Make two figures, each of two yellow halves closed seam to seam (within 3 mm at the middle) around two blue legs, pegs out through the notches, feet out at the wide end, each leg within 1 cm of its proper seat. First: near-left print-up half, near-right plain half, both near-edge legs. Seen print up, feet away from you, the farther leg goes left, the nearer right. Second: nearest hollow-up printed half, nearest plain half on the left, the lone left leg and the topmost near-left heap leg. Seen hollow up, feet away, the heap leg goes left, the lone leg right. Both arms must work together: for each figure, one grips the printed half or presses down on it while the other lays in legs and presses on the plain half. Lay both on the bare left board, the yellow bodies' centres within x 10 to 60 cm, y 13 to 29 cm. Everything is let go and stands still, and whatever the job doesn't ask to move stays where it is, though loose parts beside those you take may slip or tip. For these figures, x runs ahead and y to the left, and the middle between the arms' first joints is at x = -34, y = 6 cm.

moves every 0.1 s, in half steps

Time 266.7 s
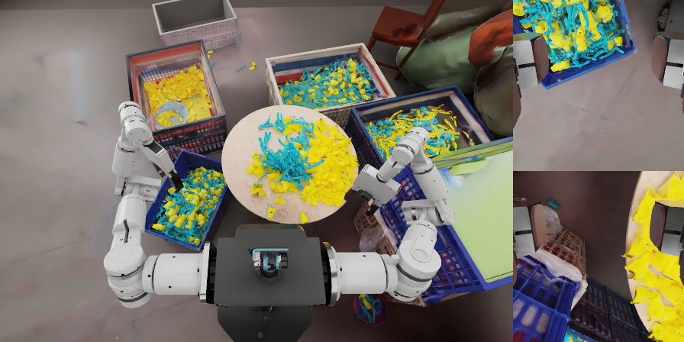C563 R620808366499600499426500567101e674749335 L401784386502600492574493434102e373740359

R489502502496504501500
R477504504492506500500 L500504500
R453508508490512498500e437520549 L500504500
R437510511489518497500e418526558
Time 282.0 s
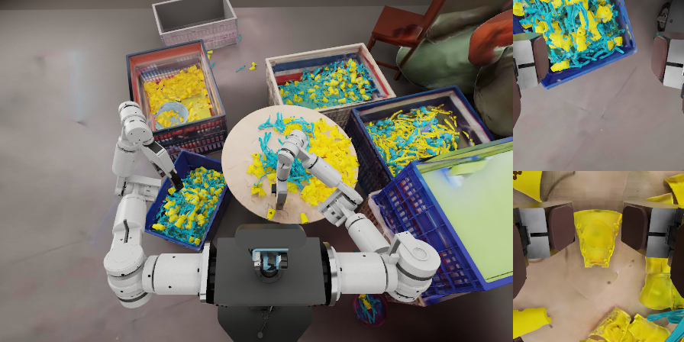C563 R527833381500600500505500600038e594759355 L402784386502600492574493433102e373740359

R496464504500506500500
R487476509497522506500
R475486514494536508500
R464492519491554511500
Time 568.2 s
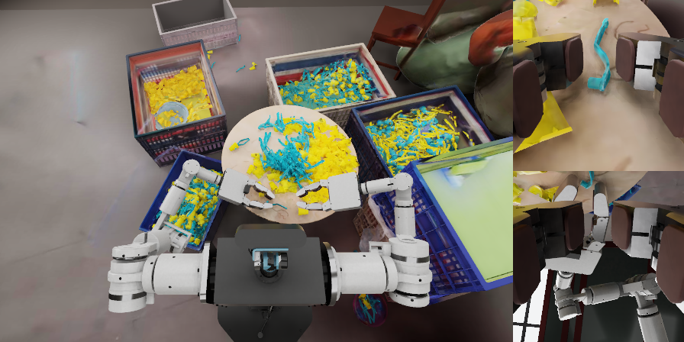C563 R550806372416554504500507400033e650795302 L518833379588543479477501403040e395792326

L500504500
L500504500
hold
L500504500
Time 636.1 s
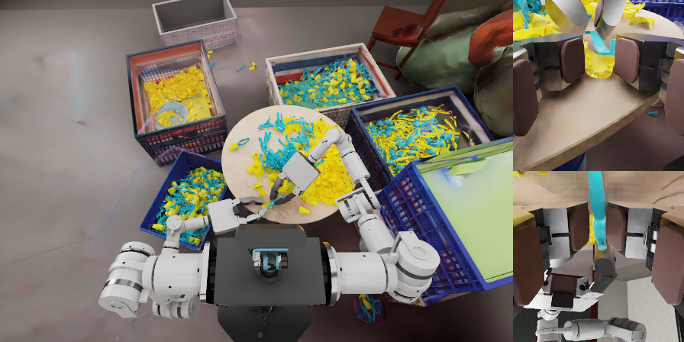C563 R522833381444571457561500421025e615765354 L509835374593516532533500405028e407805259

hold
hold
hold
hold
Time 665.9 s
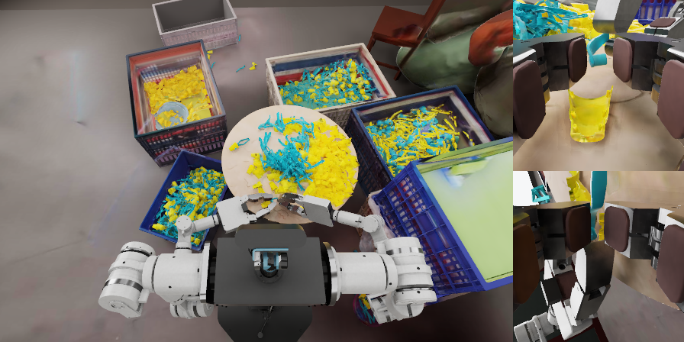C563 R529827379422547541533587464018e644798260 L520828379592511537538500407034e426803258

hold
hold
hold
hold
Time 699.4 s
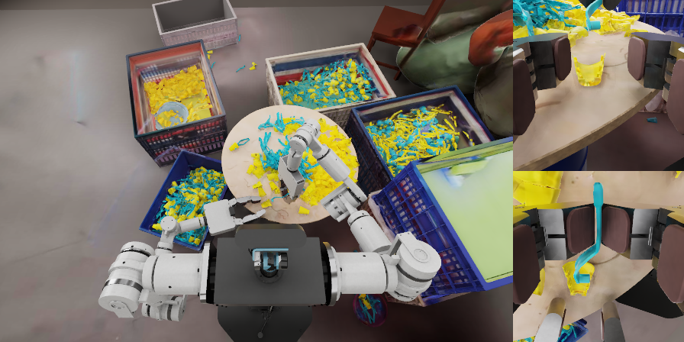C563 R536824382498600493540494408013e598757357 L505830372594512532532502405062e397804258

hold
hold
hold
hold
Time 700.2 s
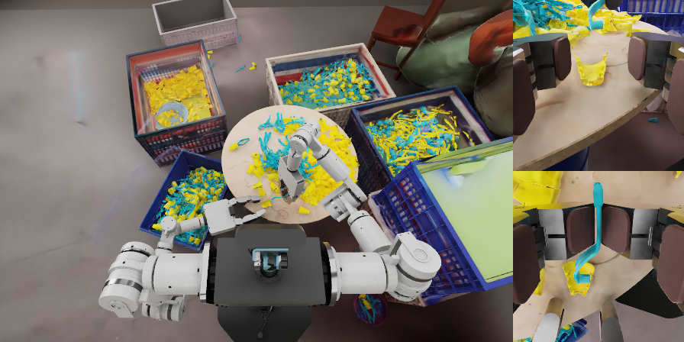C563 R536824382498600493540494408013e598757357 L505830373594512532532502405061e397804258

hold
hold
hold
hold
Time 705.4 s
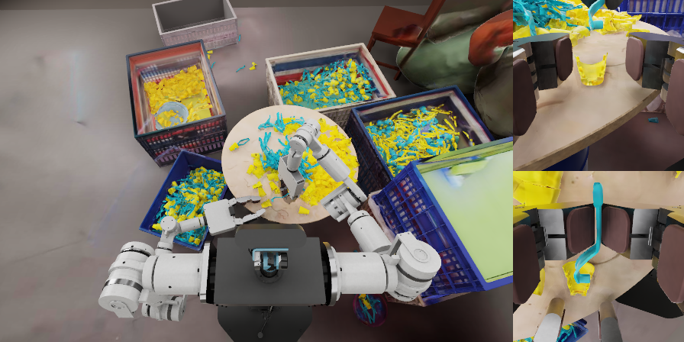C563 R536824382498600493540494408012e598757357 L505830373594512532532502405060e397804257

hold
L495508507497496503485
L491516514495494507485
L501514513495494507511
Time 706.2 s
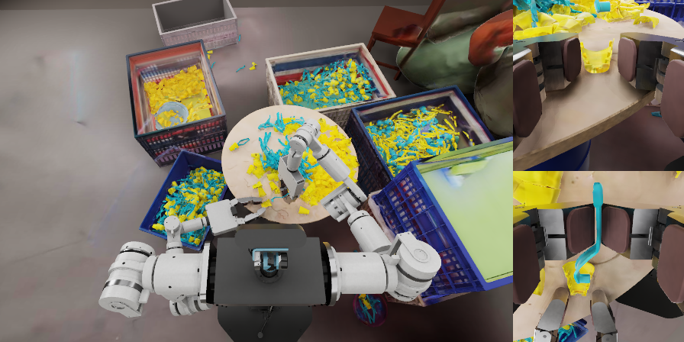C563 R536824382498600493540494408012e598757357 L506834374592516535535501406044e425803260

L510500508e514498504
L504502504e490502498
L501500499
L500500500500500500489
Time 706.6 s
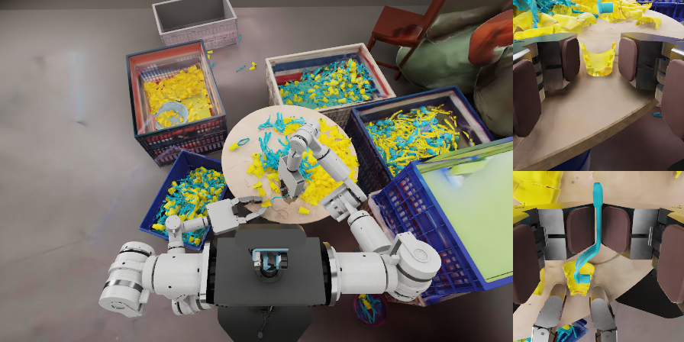C563 R536824382498600493540494408012e598757357 L508834375592516535536501407039e427803260

L500500503500500500490e487502498
Le483504496
L500500497
L500498500500500500495
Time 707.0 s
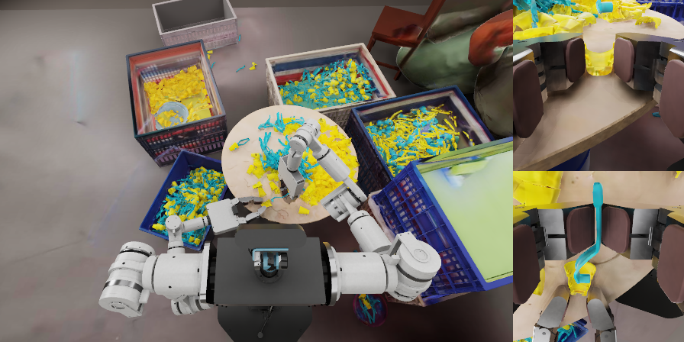C563 R536824382498600493540494408012e598757357 L508834375592516535535501406034e427803260

L500500503500500500495
L500500503500500500506e486502496
Le490502495
hold
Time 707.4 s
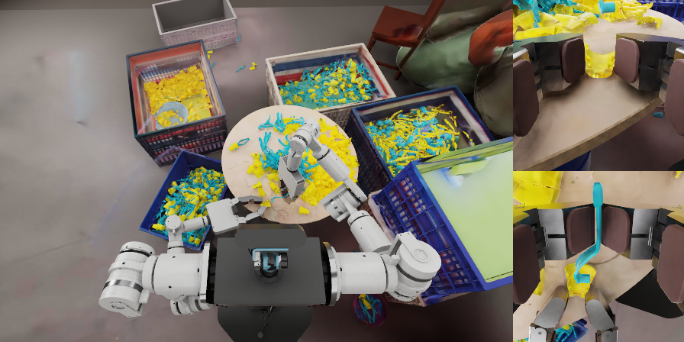C563 R536824382498600493540494408012e598757357 L507834376592516535536500407028e426803260

hold
hold
hold
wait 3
R499502499 L501498499e515496502
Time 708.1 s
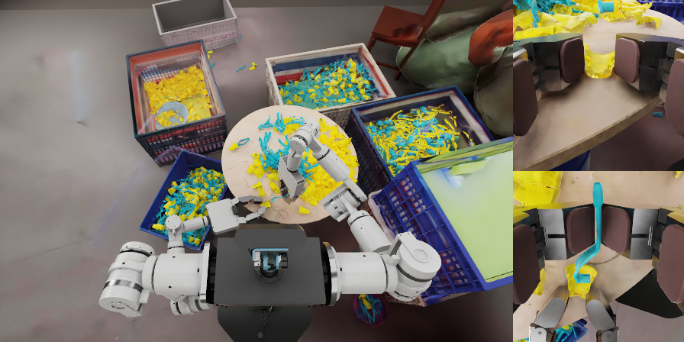C563 R536824382498600493540494408012e598757357 L508835375592517535535501406027e427803260

R496504496498500504500 Le524496505
R492506491495502510500 L503498497
R492510488492502512500 L505498493
R492512485491502514500 L506498492500502500500
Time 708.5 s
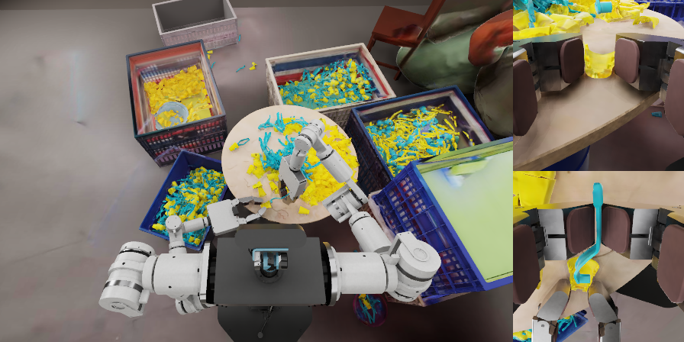C563 R534825380491599489539494408012e601760356 L508834374592516534535501406027e431802261

R492512485492504515500 L507496493e494502503
R492514485494504514500 L505500493500504500500e480506496
R492514485492502512500 L505502490e473506494
R494514487494502511500 L503504492
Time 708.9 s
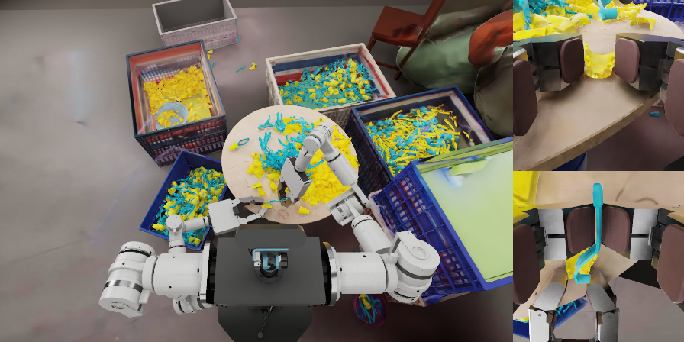C563 R532828378481597485538493408012e606765353 L509834374593516533533501406027e428803261

R495514488495502507500 L502504493
R496514490497500506500 L500502497e468506491
R495514491497500506500 Le462506491
R496514493497502506500 L500504492
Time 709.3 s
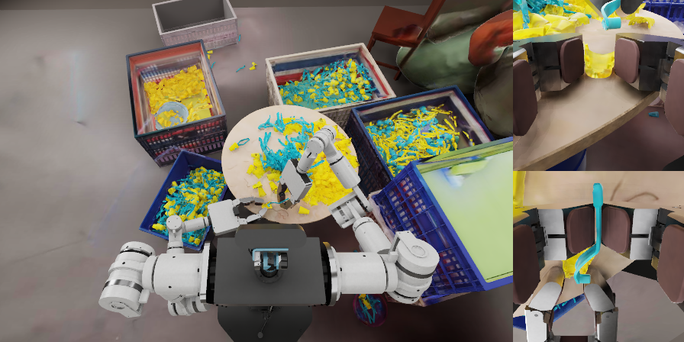C563 R531831376477596482538492408012e608769351 L509835373593516533533500406027e424803260

R497512494497502506500
R497508494 Le478504496
R497506497 Le469506496
Le471504494
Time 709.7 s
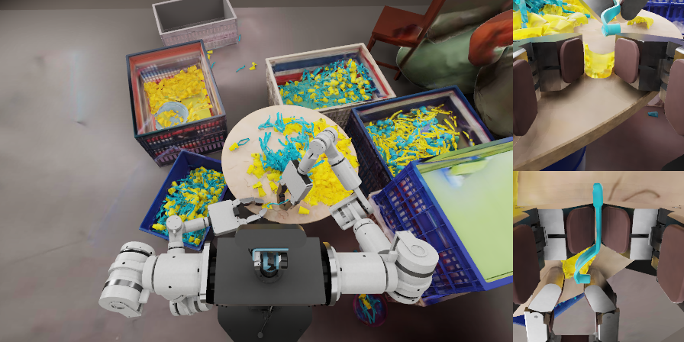C563 R531832375475595481537492408012e609771350 L509835373593516533533500406027e425803260

Le472504496
Le472504496
Le472504496
R500502497
R500506497
R500508497
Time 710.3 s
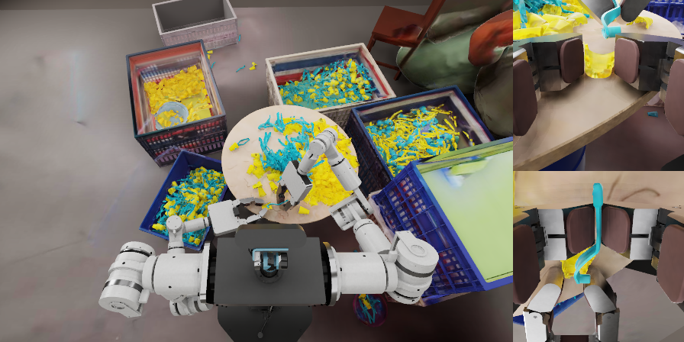C563 R530833374475595481537492408012e609771349 L509835373593516533533500406027e425803260

R502510496
R501508499
R500506500
R500506500
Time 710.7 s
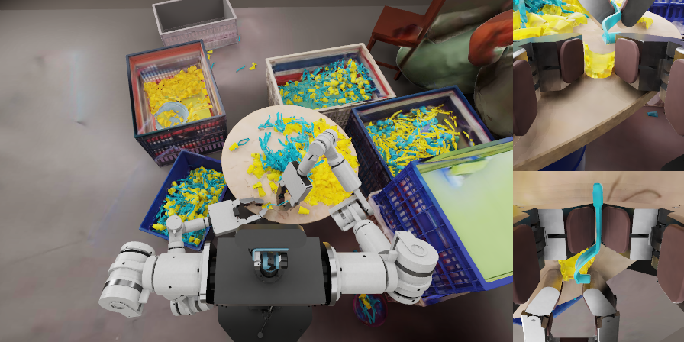C563 R530834374474595481538492408012e610772349 L509835373593516533533500406027e426803260

R501504499 Le512498505
Le510498505
hold
hold
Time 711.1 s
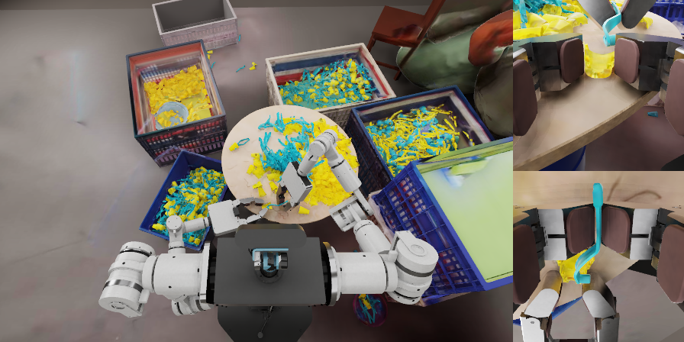C563 R531835374474595481538492408012e610772348 L509835373593516533533500406027e427803260

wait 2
R501502501
R503504500
R504502502
hold
R503502500
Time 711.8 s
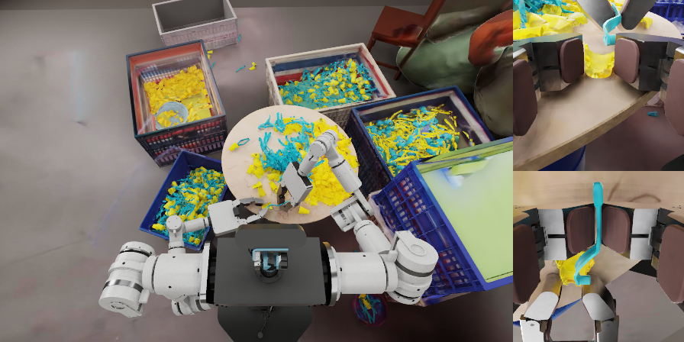C563 R531835374475595481538492408012e610773348 L509835373593516533533500406027e427803260

R503504500
R501504501
R500504500
R500504500
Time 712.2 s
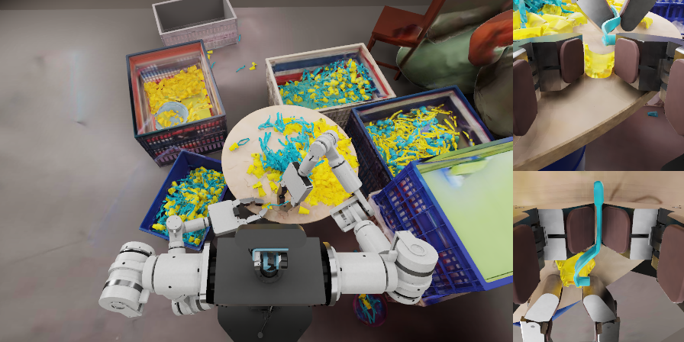C563 R531836374474595481537492408012e610773348 L509835373593516533533500406027e427803260

hold
R500502500
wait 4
R500500500
R497498500
R497498500499500501510
R497498500499500501510
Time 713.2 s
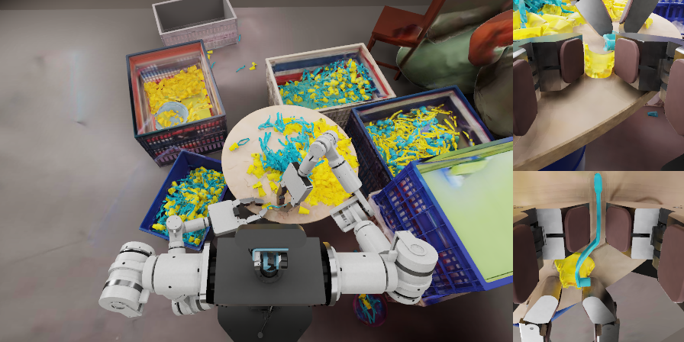C563 R531836374474595481538492408020e611773348 L509835373593516533533500406027e427803260

hold
R500498500
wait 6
R500498500500500500508
R500496500500500500508
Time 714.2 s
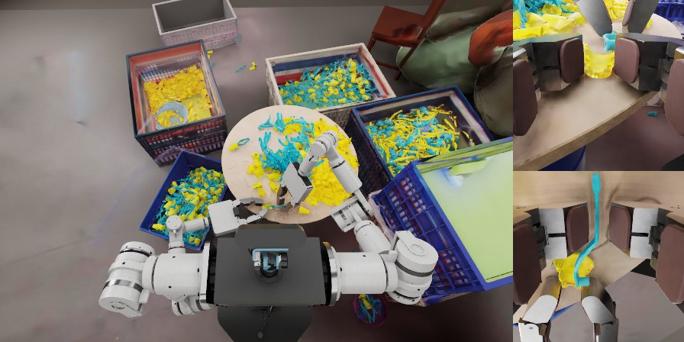C563 R531836374474595481538492408026e611773348 L509835373593516533533500406027e427803260

R500492500
R500488500
R500480500
R500476500
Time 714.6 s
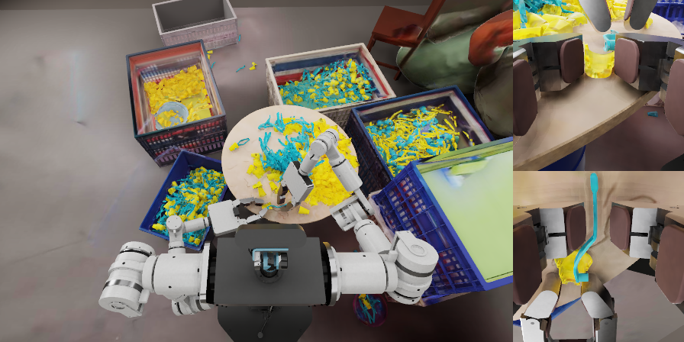C563 R532833374475595481537491408029e610771349 L509835373593516533533500406027e427803260

R500468503503496500507
R501462504503494500509
R498464513510474502512
R499468520515454502510
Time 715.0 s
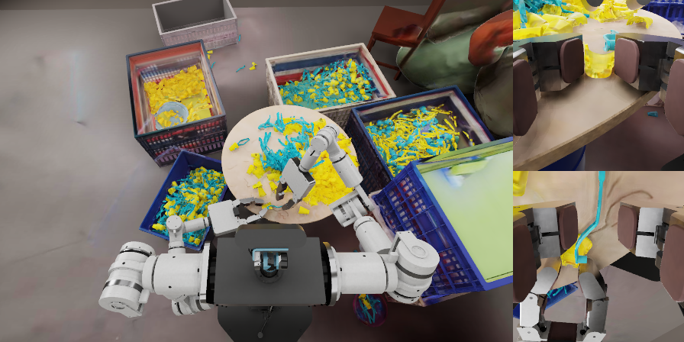C563 R532826376476595482551497414047e609766353 L509835373593516533533500406027e427803260

R501470528521436502500
R503472533525422504500
R502474536527418503507
R502476536527416503507
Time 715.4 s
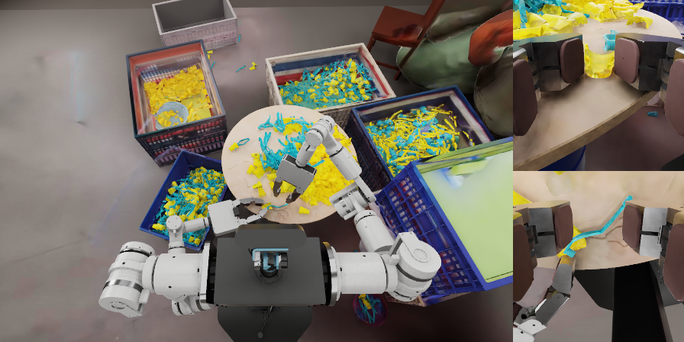C563 R532821381481597487586510450053e608758358 L509835373593516533533500406027e427803260

R502478536525416501500
R502482536524416500500
R502486536520414498500e478468512
R502490536519414494500e471470510
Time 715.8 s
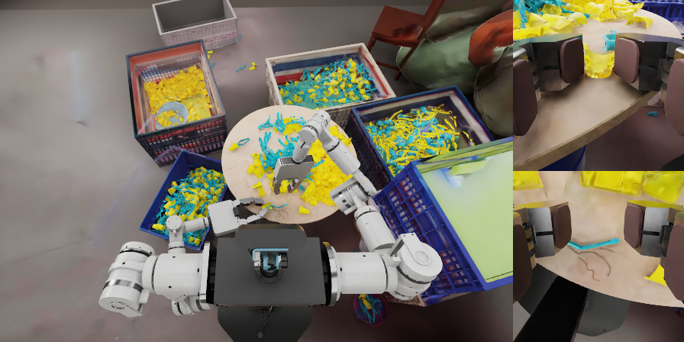C563 R532817389487599494598514516056e606750361 L509835373593516533533500406027e427803260

R497490532517416492500
R501490534517414492500
R501490534517414492500
R497492532516414494500
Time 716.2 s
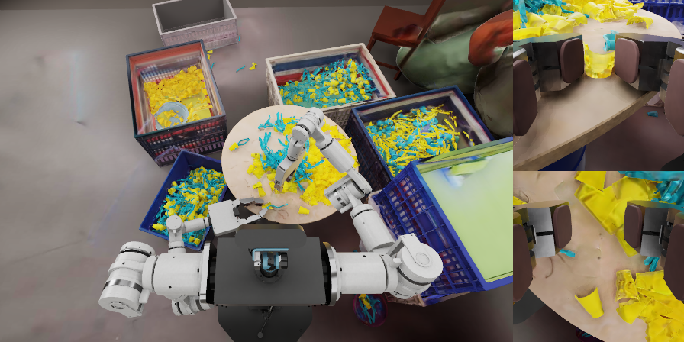C563 R533815397495600502561501580056e599746362 L509835373593516533533500406027e427803260

R497496532513414491500
R500500533511414488500
R497502530508414485500
R497504530508414482500
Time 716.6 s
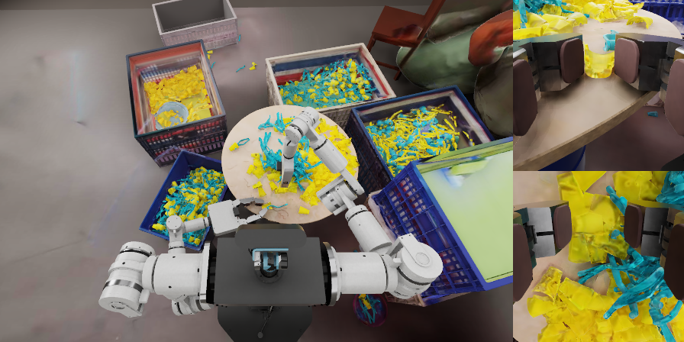C563 R533816404501600509498491600056e592747361 L509835373593516533533500406027e427803260

R496504531507414481500
R498504531507414481500
R497506530505414482500
R500506533507414481500
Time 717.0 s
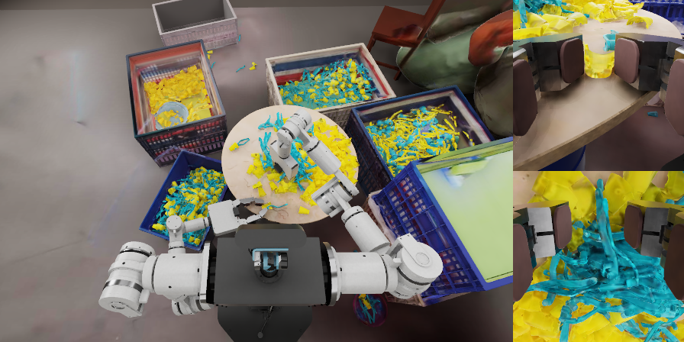C563 R533817411507598516435492576056e587746360 L509835373593516533533500406027e427803260

R500502518505454490500
R501500504501490499500
hold
hold
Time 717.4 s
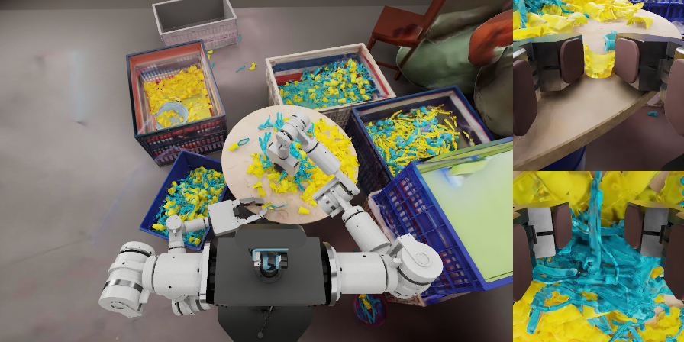C563 R533816413507598519426492567056e587746359 L509835373593516533533500406027e427803260

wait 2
R499506501509500492474
R497512500516500485474
R494514497516498482505
R496514498516498482500e482486498
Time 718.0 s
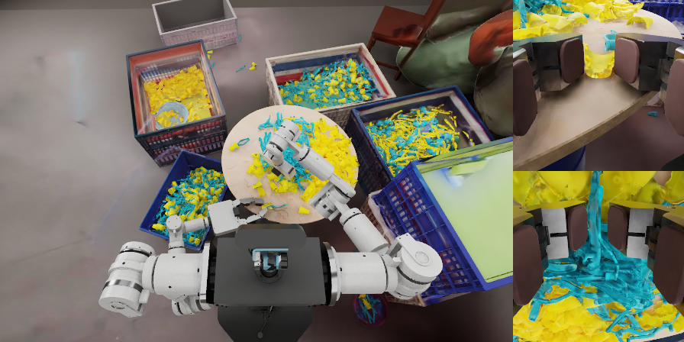C563 R533818413516595528426493566028e584748358 L509835373593516533533500406027e427803260

R496514498519498483500e483482499
R503512503521498481500
R500512500515500484492
R496514498514500485493
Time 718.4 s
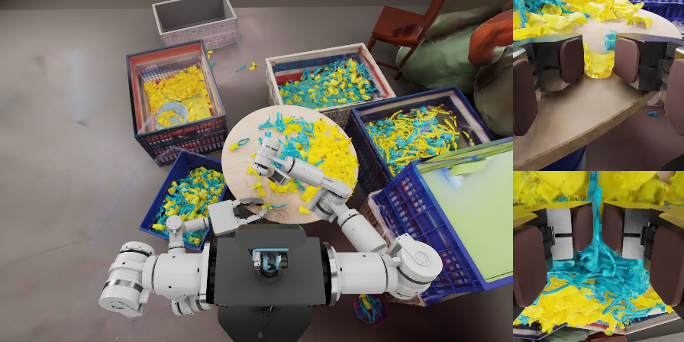C563 R532821413526588540424493565021e579746356 L509835373593516533533500406027e427803260

R499514501509500492500e492488500
R505514506
R507514507
R507514507
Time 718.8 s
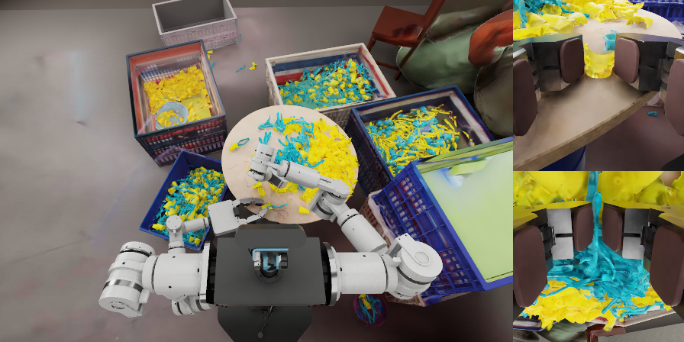C563 R532824413529585543424494564021e577745356 L509835373593516533533500406027e427803260

R504508504
hold
hold
hold
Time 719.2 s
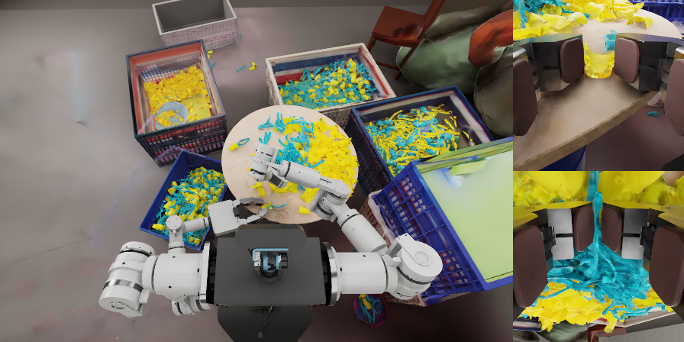C563 R533825414529585543424494565021e578745356 L509835373593516533533500406027e427803260

hold
hold
hold
hold
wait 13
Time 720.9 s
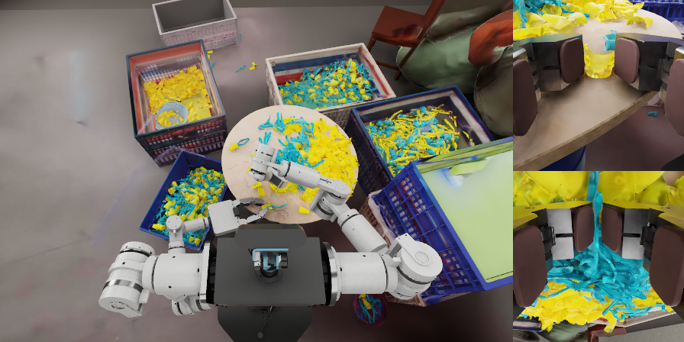C563 R533825414529585543424494565021e578745356 L509835373593516533533500406027e427803260

hold
hold
hold
hold
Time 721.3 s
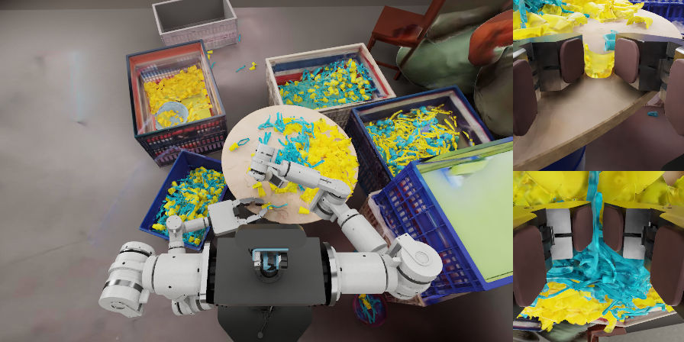C563 R533825414529585543424494565022e578745356 L509835373593516533533500406027e427803260

hold
hold
hold
hold
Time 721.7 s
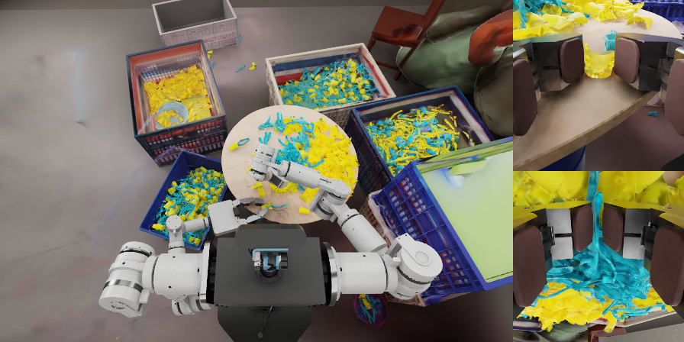C563 R533825414529585543424494565021e578745356 L509835373593516533533500406027e427803260

hold
hold
hold
hold
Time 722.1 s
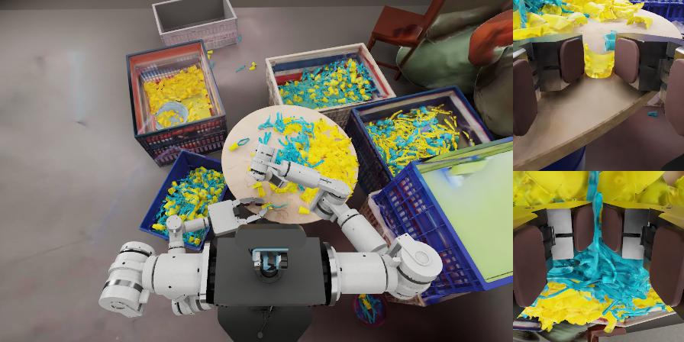C563 R533825414529585543424494565021e578745356 L509835373593516533533500406027e427803260

hold
hold
hold
hold
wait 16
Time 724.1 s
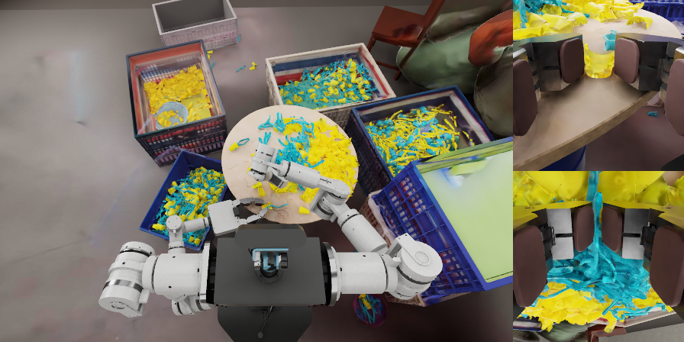C563 R533825414529585543424494565021e578745356 L509835373593516533533500406027e427803260

hold
hold
hold
hold
hold
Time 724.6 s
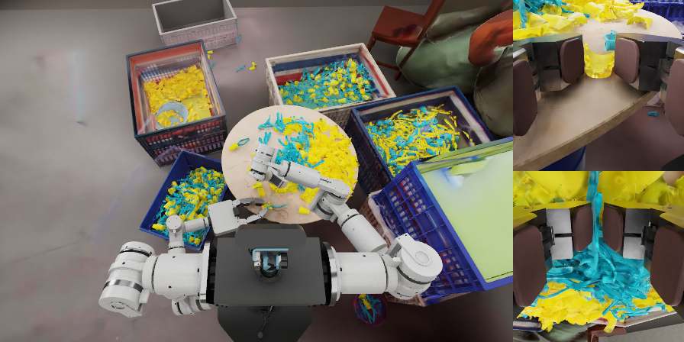C563 R533825414529585543424494565021e578745356 L509835373593516533533500406027e427803260

hold
hold
hold
hold
